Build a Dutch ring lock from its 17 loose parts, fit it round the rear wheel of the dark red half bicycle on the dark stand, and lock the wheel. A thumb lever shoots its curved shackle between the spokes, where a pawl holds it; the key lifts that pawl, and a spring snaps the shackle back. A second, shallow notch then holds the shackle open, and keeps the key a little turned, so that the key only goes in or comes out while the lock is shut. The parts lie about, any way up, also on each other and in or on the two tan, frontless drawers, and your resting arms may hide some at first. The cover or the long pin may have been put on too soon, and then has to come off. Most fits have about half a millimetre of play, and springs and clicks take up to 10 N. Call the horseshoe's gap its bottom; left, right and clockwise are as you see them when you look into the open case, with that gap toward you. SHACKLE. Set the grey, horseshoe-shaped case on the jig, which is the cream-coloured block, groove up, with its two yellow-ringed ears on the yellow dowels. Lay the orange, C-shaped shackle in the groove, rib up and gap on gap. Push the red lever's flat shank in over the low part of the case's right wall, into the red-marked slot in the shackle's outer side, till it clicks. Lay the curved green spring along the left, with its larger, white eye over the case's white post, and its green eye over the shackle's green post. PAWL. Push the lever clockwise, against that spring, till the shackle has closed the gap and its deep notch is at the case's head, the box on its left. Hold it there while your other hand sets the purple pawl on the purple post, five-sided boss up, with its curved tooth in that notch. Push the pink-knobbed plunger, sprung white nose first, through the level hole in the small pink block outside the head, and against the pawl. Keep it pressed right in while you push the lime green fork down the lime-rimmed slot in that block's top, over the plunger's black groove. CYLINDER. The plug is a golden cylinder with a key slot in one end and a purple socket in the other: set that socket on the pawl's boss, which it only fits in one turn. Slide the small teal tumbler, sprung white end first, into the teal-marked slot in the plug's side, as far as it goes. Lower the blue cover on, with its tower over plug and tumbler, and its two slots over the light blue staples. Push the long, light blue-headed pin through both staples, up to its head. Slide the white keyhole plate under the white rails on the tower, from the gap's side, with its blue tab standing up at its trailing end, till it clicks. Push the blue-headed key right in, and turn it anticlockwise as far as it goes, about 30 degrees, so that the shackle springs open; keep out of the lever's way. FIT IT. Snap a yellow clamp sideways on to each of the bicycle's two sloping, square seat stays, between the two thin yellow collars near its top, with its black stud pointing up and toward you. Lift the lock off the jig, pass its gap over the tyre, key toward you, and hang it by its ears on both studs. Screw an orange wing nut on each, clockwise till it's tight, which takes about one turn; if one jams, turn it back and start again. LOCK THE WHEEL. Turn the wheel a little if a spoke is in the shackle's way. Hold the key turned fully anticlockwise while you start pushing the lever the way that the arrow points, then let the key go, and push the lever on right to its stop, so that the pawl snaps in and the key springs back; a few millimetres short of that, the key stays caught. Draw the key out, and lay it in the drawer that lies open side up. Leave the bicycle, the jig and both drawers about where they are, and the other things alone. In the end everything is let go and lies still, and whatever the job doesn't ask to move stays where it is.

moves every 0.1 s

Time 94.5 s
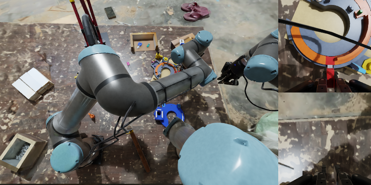C569 R616644319500600500498500400019 L576678351501600500501500600015

L500502501
L500502501
L500502501
L500502501
L500502501
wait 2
L499501501500500500514
L499501501500500500512
L499501501500500500512
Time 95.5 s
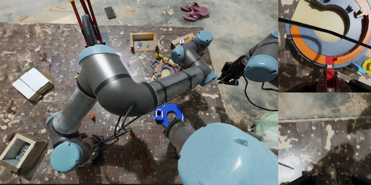C569 R616644319500600500498500400019 L576679351502600500501500600018

L499501501500500500512
L500501499500500500506
hold
hold
hold
hold
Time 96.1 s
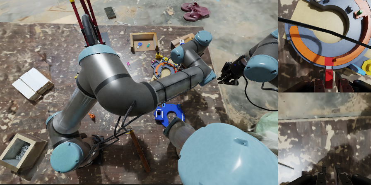C569 R616644319500600500498500400019 L576679351502600501500499600027

hold
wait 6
L500493501
L500486501
L499473500
L500462500
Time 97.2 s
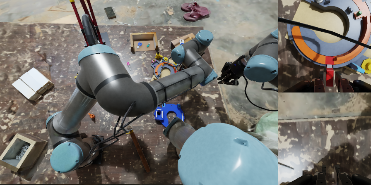C569 R616644319500600500498500400019 L576677351501600500500500600027

L497454501
L495450503
L488447507500498500500
L481445511500497500500
R495502499500498500515 L471438517500495500500
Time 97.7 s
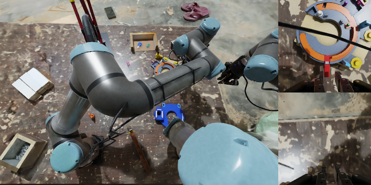C569 R616644319500600500498500400019 L574662352501600500499500600027

R491503498500496500515 L462432522500494500500
R479507495500491500515 L454424527500492500500
R470511492500487500515 L449418530500491500500
R455516488500481500500 L445414531500491500500
R444521485500476500500 L443412532500491500500
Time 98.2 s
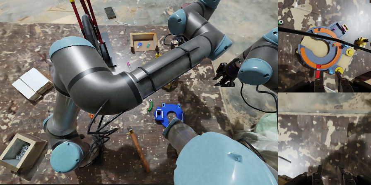C569 R609646317500600500508500400034 L561640360501600500491500600027

R430526481500470500500 L444414532500491499500
R420530478500465500500 L445416531500491499500
R412533475500462500500 L451425527500492499500
R407534473500460500500 L457433524500493500500
R404535472500458500500 L466448518500494500500
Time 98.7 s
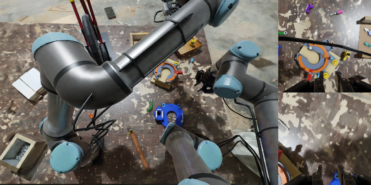C569 R586655310500600500542500409034 L545616368502600500483500599027

R403536472500458500500 L474460514500496500500
R402536471500457500500 L483476509
R402536471500457500500 L490487506
R403536471500458500500 L494493504
R403536471499458500500 L497498502
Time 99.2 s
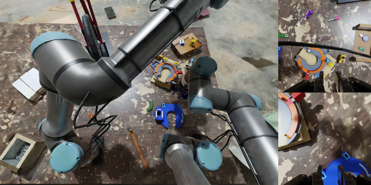C569 R556665302500600501577500436034 L540608371502600501480500598027

R410534473499461500500 L498500502
R416532475499463500500
R429527478499469500500
R439523481500473500500
R453518485500480500500
